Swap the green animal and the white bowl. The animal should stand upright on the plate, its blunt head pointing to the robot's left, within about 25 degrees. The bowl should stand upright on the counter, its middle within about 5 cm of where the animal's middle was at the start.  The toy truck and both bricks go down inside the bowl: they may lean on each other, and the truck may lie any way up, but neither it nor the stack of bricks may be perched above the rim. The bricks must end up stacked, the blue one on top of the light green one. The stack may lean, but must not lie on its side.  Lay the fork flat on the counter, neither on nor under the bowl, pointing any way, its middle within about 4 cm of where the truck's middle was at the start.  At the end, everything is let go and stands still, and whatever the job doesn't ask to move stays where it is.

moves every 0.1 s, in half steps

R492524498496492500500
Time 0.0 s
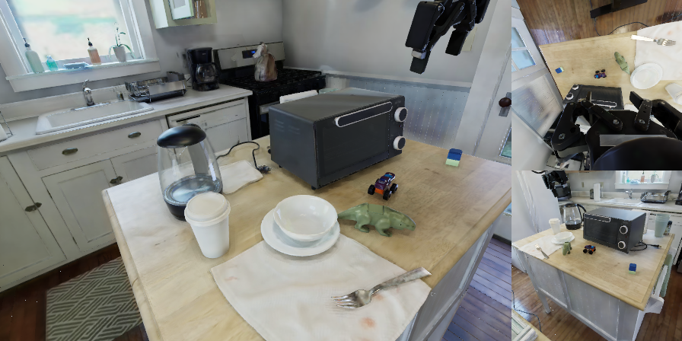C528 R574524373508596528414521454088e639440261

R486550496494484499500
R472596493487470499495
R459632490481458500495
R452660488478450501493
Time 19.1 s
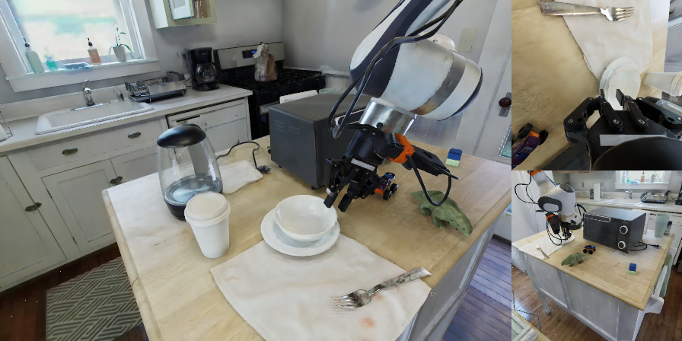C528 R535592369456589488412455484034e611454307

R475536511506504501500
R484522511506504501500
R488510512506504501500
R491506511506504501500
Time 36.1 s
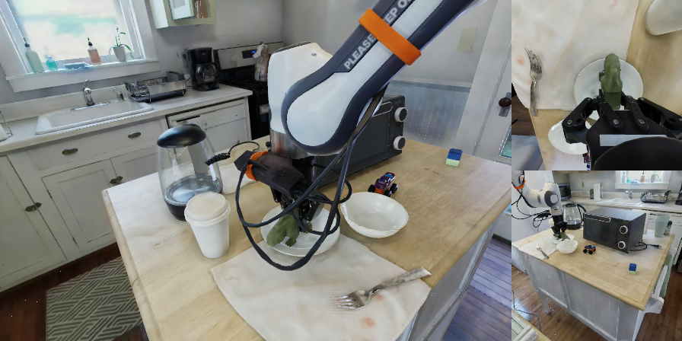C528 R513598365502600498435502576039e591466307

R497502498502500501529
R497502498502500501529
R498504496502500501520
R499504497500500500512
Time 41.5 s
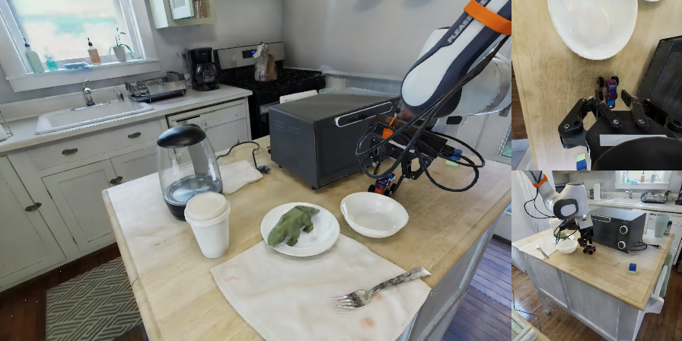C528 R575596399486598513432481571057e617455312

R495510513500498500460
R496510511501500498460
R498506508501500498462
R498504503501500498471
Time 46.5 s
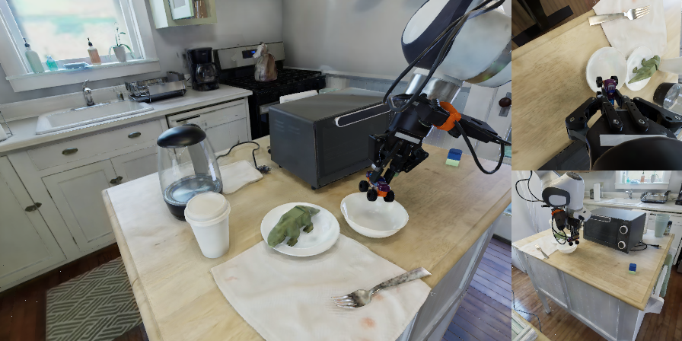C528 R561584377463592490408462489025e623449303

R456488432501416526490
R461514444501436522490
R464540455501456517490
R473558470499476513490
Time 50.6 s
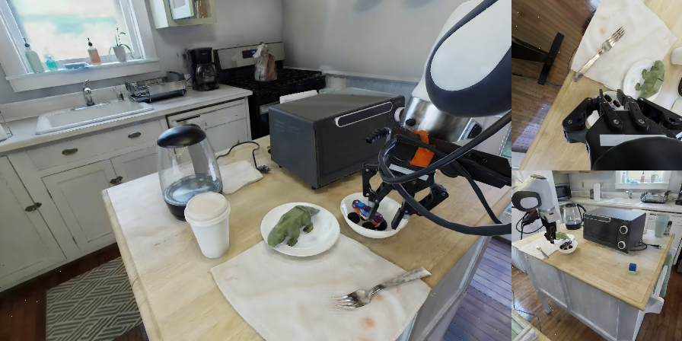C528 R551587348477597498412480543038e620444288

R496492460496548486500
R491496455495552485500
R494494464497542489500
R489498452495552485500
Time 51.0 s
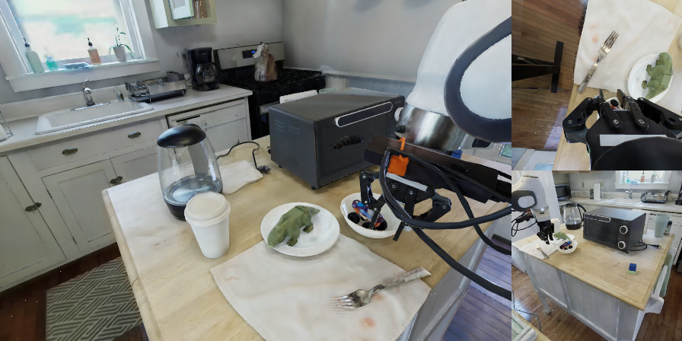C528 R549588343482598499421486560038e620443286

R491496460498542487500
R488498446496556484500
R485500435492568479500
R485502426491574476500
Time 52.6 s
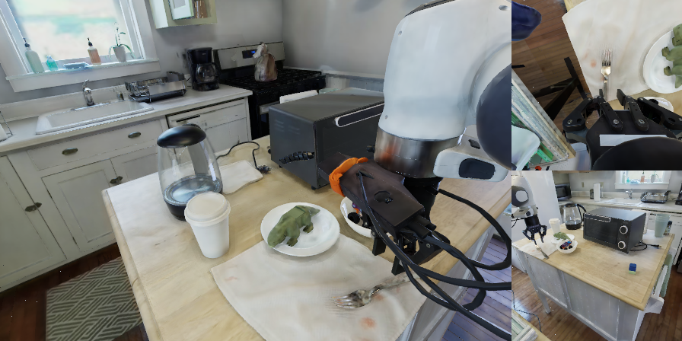C528 R544589328501600499467501594038e617443284

hold
hold
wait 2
R501518503
R500538504
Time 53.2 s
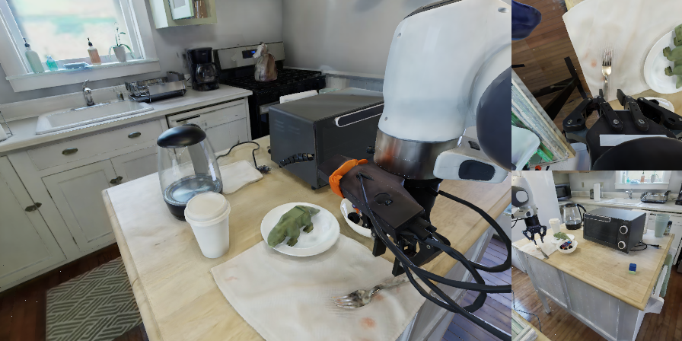C528 R545590328501600499466502594038e617444285

R500562504
R494578503
R489578503
R487572502499502506500
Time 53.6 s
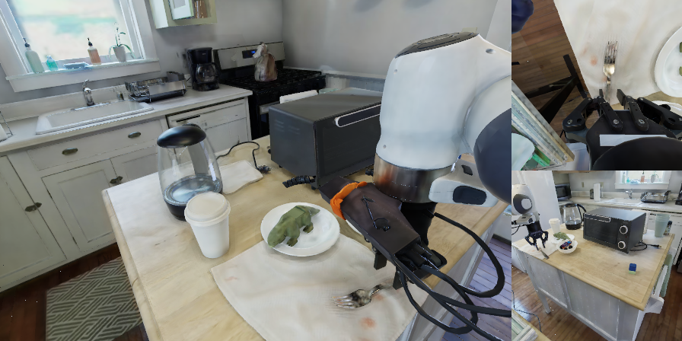C528 R546599328503600499466502594038e613447291

R486556501499502506500
R485542503499502506500
R483524501500500507500
R485512503501500505500
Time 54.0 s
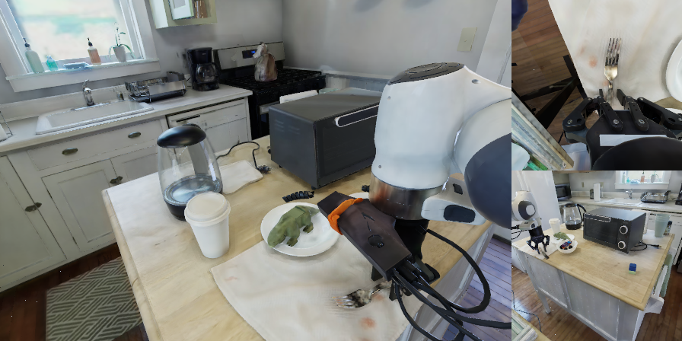C528 R546605328503600498467503594038e609450296

R486504501501500505500
R489504498501500505500
R489506498501500505462
R491506499501500505462
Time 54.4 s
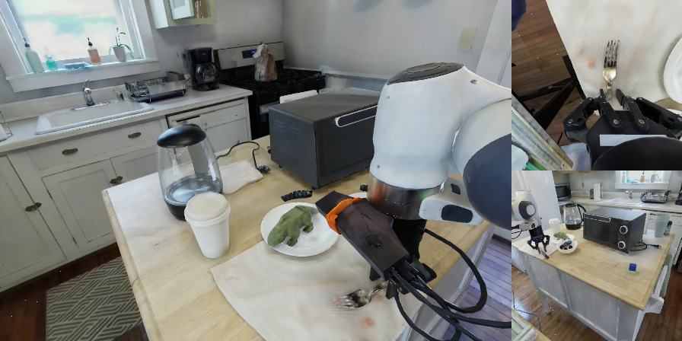C528 R545605329502600499467502594030e609450296

R493506496500500504466
R497508494498500503475
R501508491499500502484
R502508492499500502489
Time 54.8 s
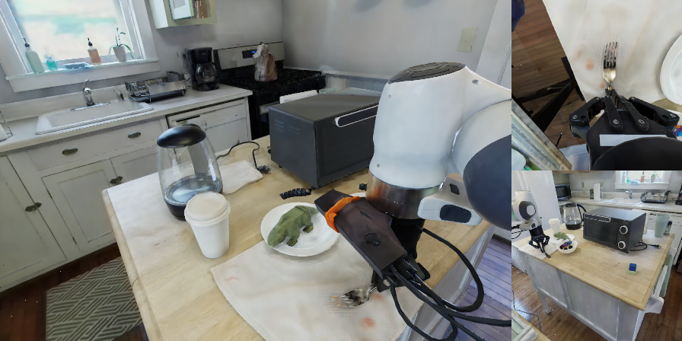C528 R544605329501600499467501594011e609450297

R502508492499500502489
R502508492499500502489
R502486492
R503466490
R505428491
R508390491
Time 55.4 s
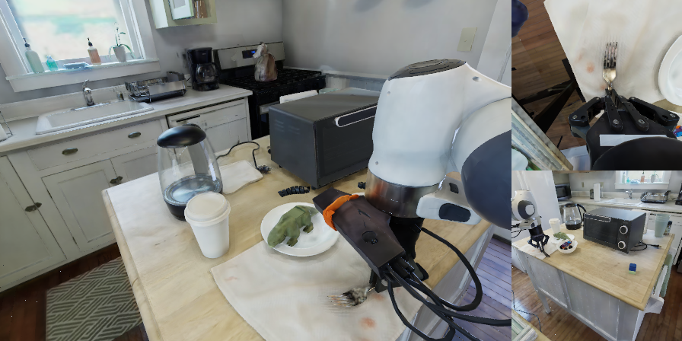C528 R543604328500600499468501595011e609450296

R516376496
R524378498
R530410497
R532444493
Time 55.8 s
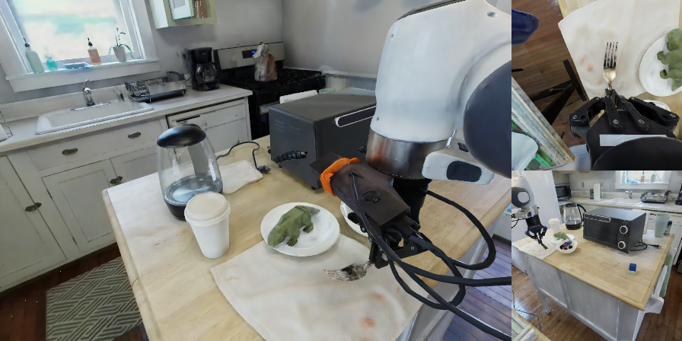C528 R541590329499600499468500595010e616444286

R530470492
R528482491
R523484493
R518484497
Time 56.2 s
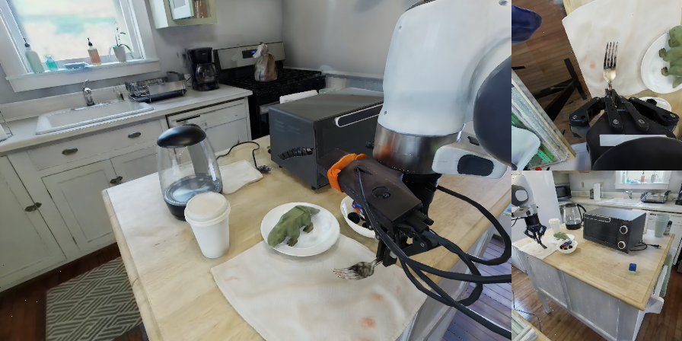C528 R544588328500600499467501594010e618443283

R513484498
R505488499
R501494498
hold
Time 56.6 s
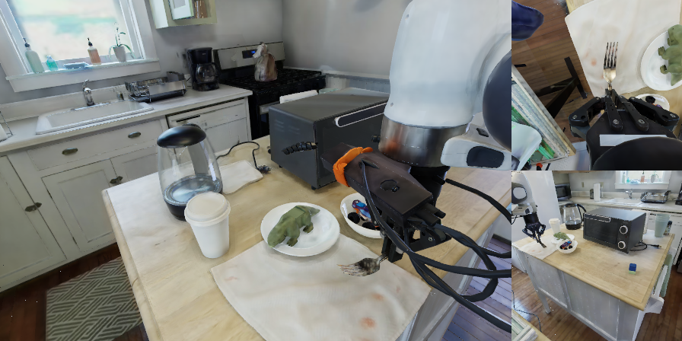C528 R545585328500600499466501594010e620442280

R497504501
R497504501
R497504501
R497504501
R497504501
R497504501
R497504501
R497504501
R497504501
R496504502
R496502502
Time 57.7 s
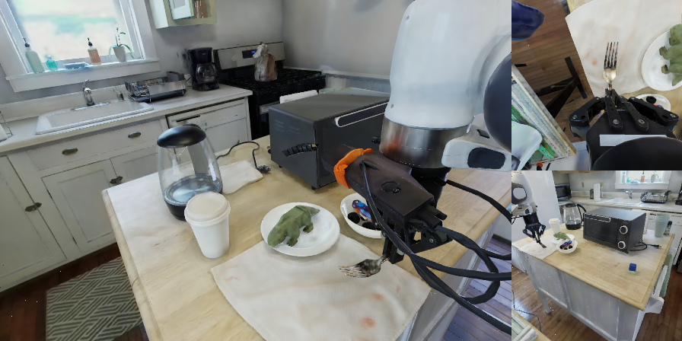C528 R545586327500600499466501594010e620442280

R495500504
R495500504
R495498504
R495500504
R496500502
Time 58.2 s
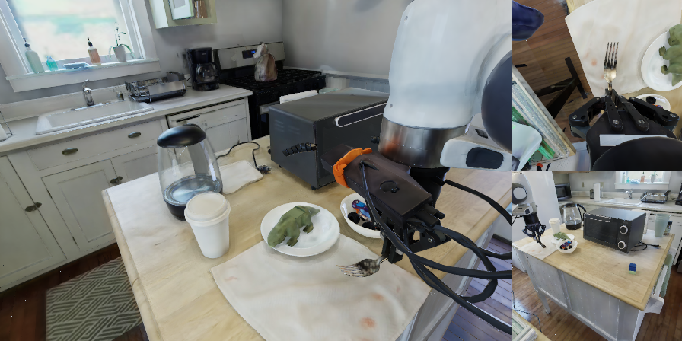C528 R545586328500600499466501594010e619442281

hold
hold
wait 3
R511500525
R521500547504498500490
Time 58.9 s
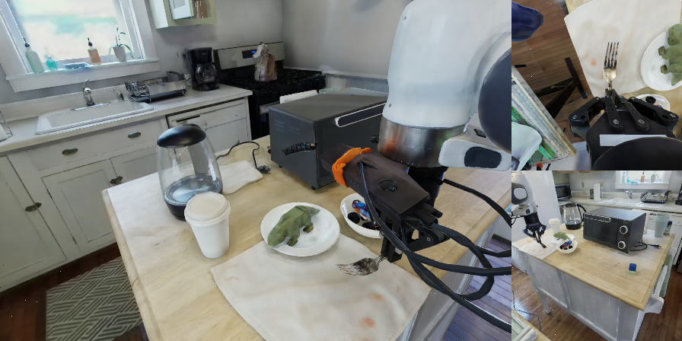C528 R545586329500600499467501594010e619443281

R540500593508496502490
R555500628511494504490
R567502654513492505490
R573504664513490505490
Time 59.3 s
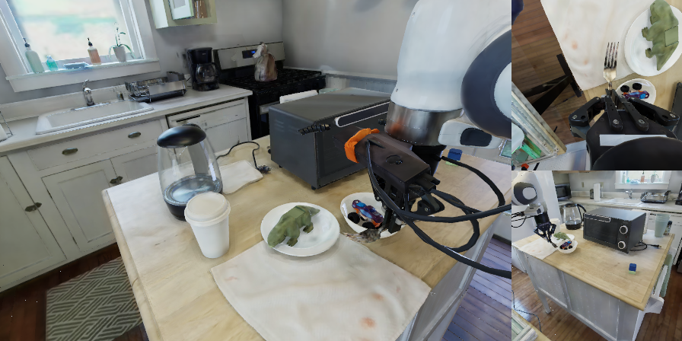C528 R553585347498600504467496594010e621443285

R573506664514490504490
R569506662514490504490
R565506661514488504490
R563506660514488504490
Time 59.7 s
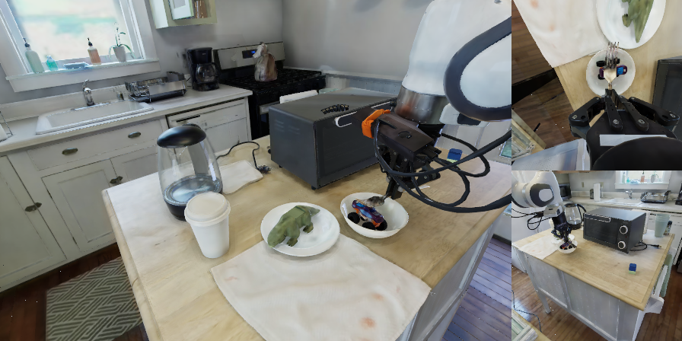C528 R565585371495599510465488593010e622445293

R562506662514488504490
R563506665514488504490
R554522648514490504490
R546538631511490504490
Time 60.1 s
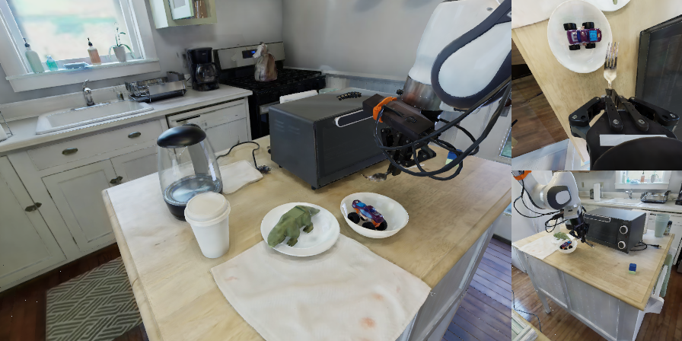C528 R576586394492598517462481591010e623449304

R527566592508492502490
R511586560503494502490
R498590531
R493584517500494500490
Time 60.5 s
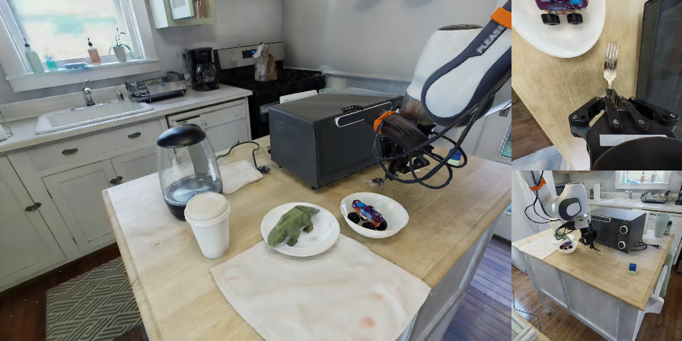C528 R580597403491598518462480590010e622456315

R491562511501494498490
R492544509503494499490
R490522508504494498490
R492508505504494498490
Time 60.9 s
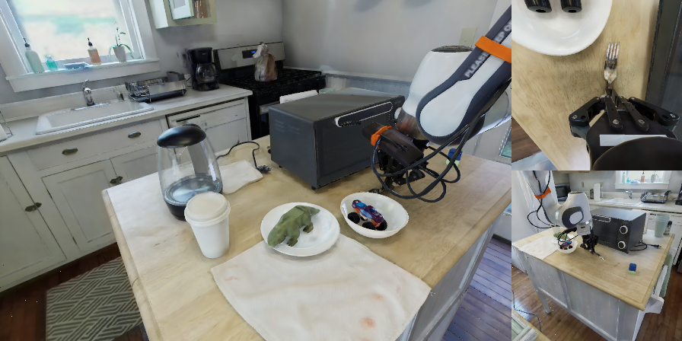C528 R579604404491598518461480590010e621460320

R492502502504496498524
R493500500503496499524
R494500499503496499523
R496500500503496499514
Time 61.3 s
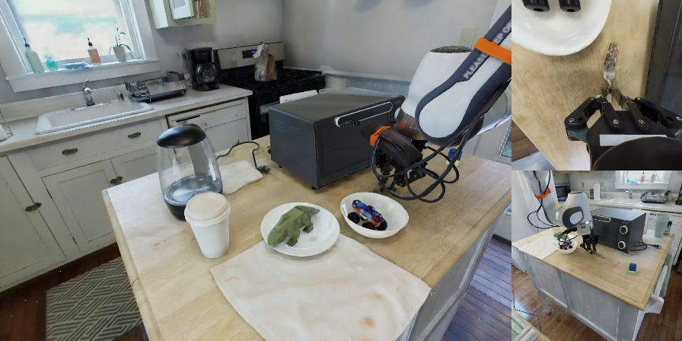C528 R579604404491598519461479589032e620461320

R497502498501496498505
R498502496
hold
hold
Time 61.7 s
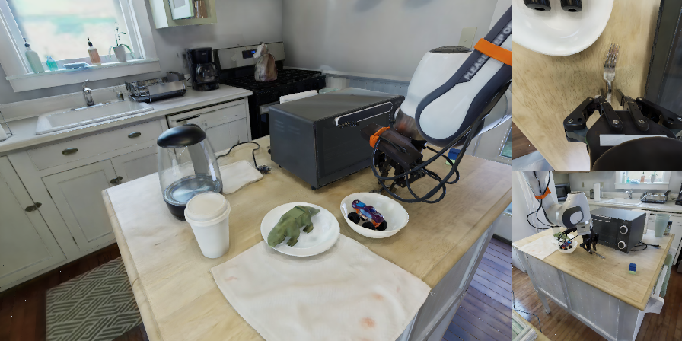C528 R579604404491598519459479589034e620461320

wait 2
R502476492
R505450487
R525402485497492498505
R546360481491482495505
R598370502486472492509
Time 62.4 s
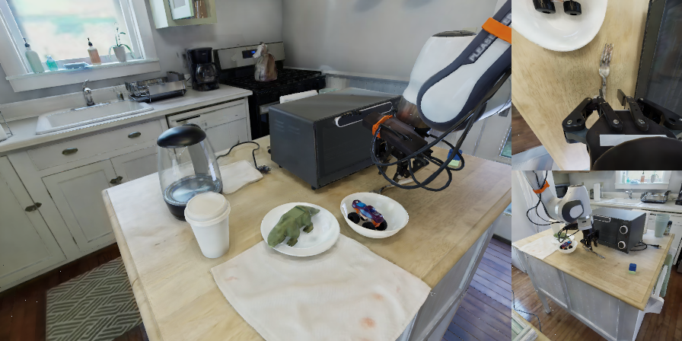C528 R581595406491598519454479587040e623457316

R644396527484468488506
R673438549483466490510
R677472565480464491506
R667492575479462492509
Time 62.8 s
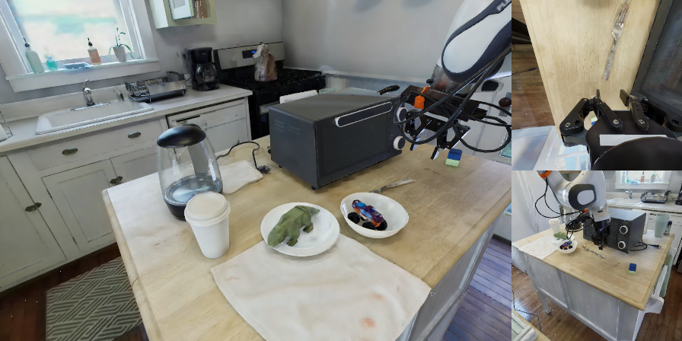C528 R607585414497599512440488579052e632453313

R657500584481462493505
R651508591480462495509
R649512595480464495505
R625514583483468497506
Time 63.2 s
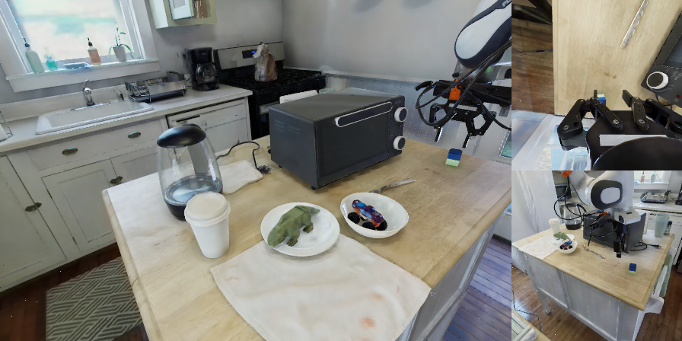C528 R632585426500600504427497568062e639459321

R604512571486474496500
R560508544489482498500
R527502525491488499500
R504496509492492502500
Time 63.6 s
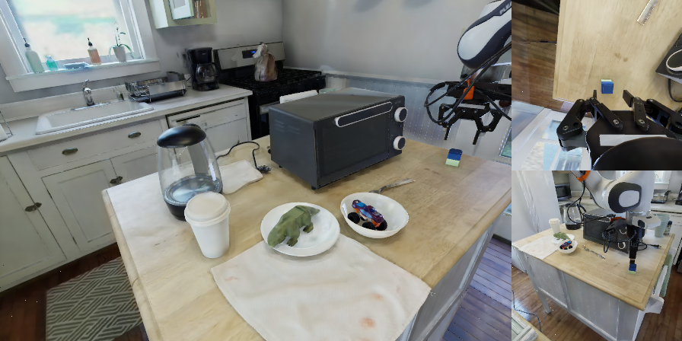C528 R642588433502600502422501562064e642465327

R497490501494494503500
R497488498495496501500
R496488495495496501500
R496490495
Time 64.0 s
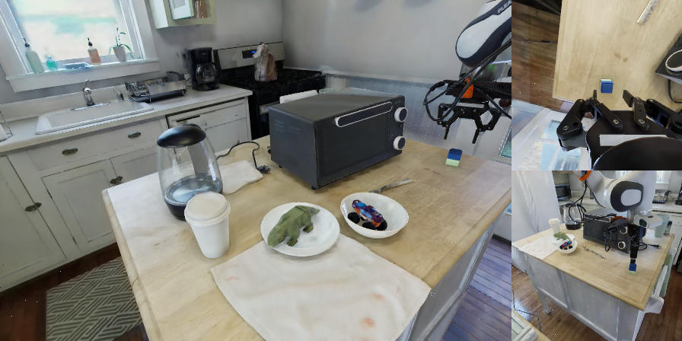C528 R642587433502600500421501561064e642466328

R498494496
R499496497
R502500497
hold
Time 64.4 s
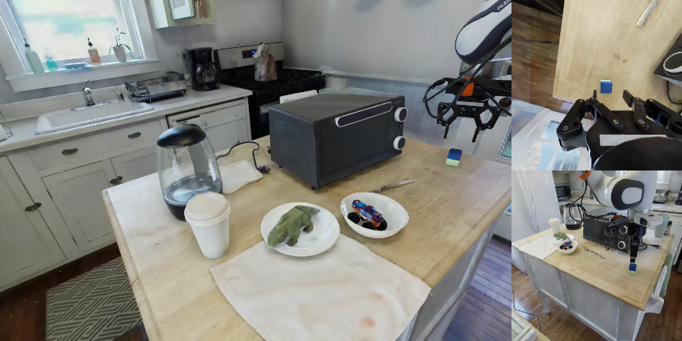C528 R642586433502600499420502560064e642466328

hold
hold
hold
hold
R501526505500504500500
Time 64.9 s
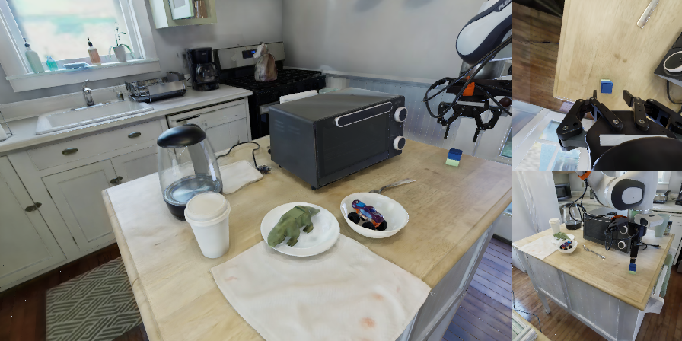C528 R642587433501600499420502560064e643466328

R505550512500508500500
R505570515500508500500
R506578522503508499500
R506568525504506500500
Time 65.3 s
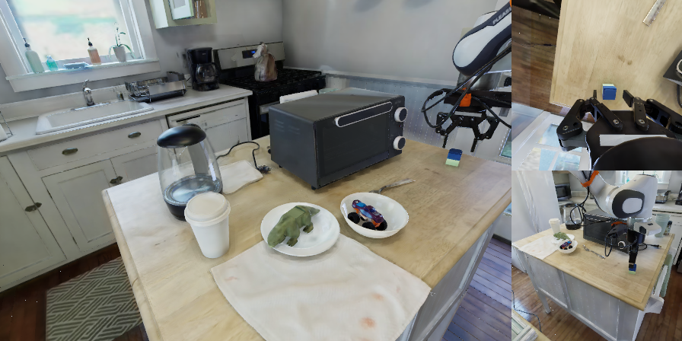C528 R642594432501600496421503561064e643469331

R505554526507506500500
R506532525507506500500
R507514523508506498500
R506504522506506497500
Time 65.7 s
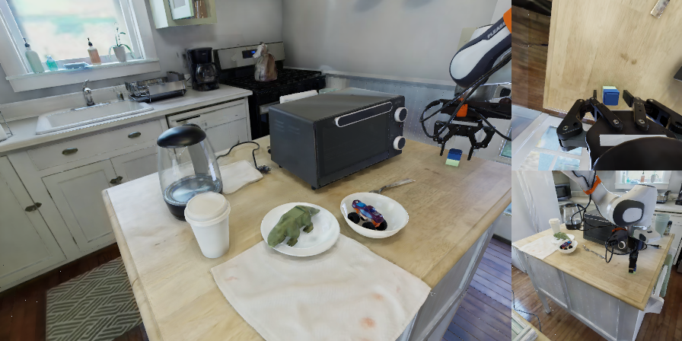C528 R642600433500600496421502561064e644473333

R505500519506504497500
R505500519506504497460
R504502516506504497460
R504504514504504498460
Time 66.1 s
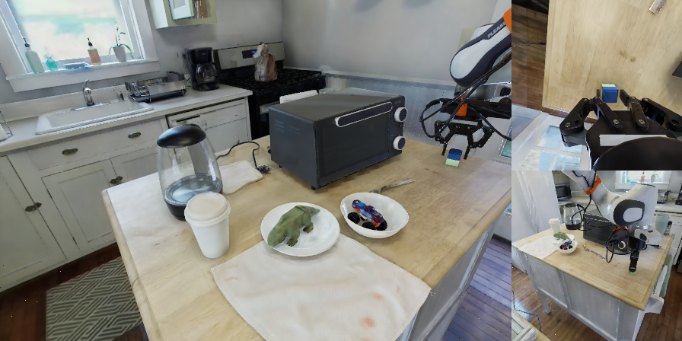C528 R643600434500600498421501562046e644473333

R502504508504504498460
R500504507501502498460
R498502503501500498467
R499502502500500500468
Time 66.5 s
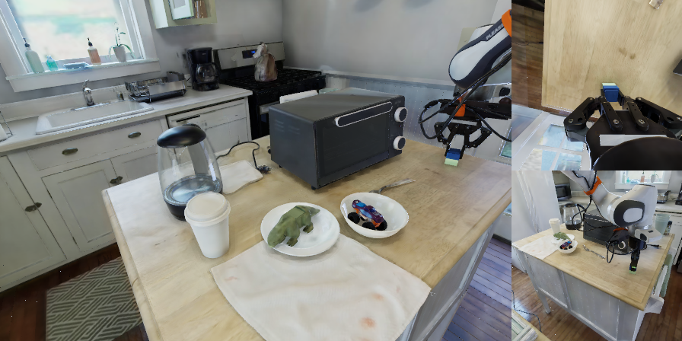C528 R643600435501600499422501563032e643474334

R500502500500500500468
R501482498
R499460497
R500424496
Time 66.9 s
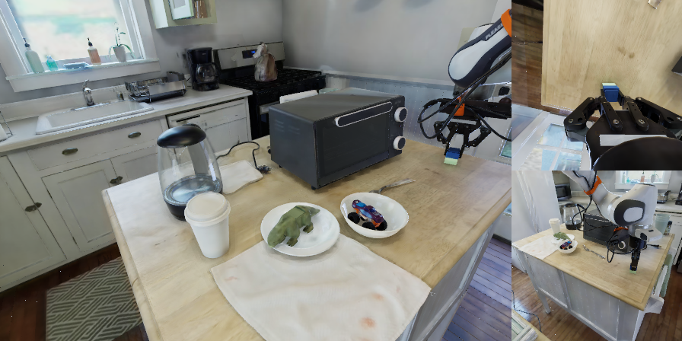C528 R643600436501600499422501563032e643474334

R499390490
R500382481
R497386473
R495420469495500501490
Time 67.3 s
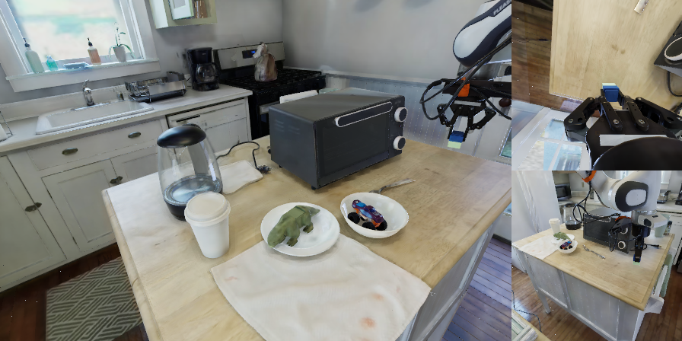C528 R644586438502600502422500563032e643468330

R492452470494500503490
R492478470494500503490
R493488468491500504490
R493490468491500504490
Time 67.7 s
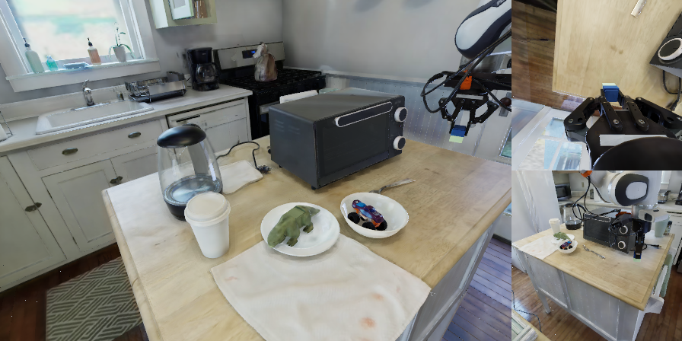C528 R644583438503600502422501563032e642467328

R492488470492500505490
R493486477495500504490
R494486483
R496488486
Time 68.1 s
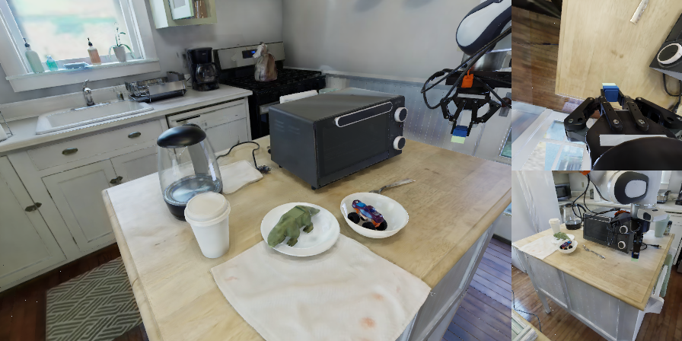C528 R643582435501600499423502564032e642466327

R498494492
R499500495
hold
R501504503
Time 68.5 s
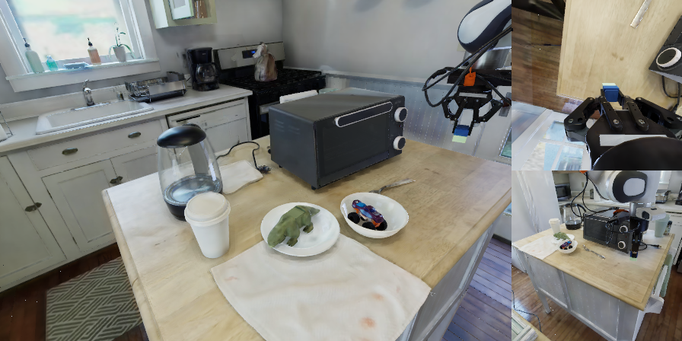C528 R642581434501600499422502563032e642465326

R501502505
R501502505
R501502505
R501502505
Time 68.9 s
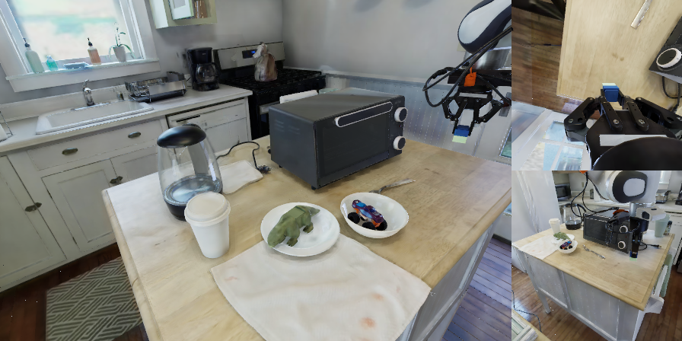C528 R643581434501600498422502563032e642465326

R501502505
R500502507
R500502507
R499502506
R500502507
R500502507
R500502507
R500502507
R478502487500504500490
R454502468500506500490
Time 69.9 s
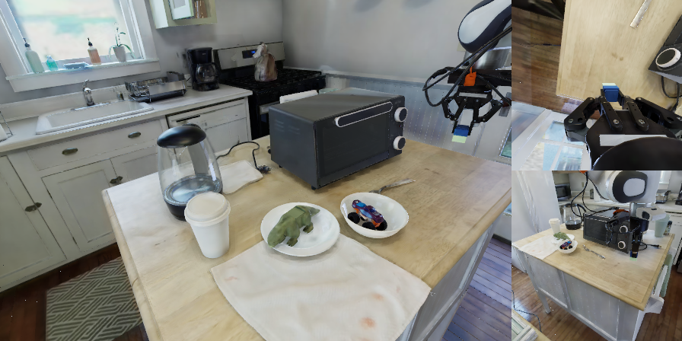C528 R642581434500600499422501563032e642464326

R410502433500514500490
R376500399501520498490
R354494370499524497490
R347486354500526496490
